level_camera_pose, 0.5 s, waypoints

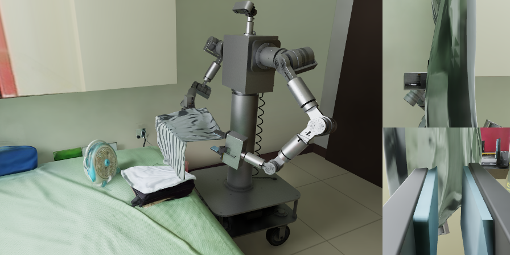R 14 463 1512, 23 -7 -97, 2 100 -6, 10. L 113 507 1214, -76 -18 63, 9 -98 -18, 82. Camera 923, 0 34 94, 100 0 0
R503616628523493403502600494010 L528627553424482563509402482082

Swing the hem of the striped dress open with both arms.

R503616628523492403502600493000 L526627555424481562509402482070
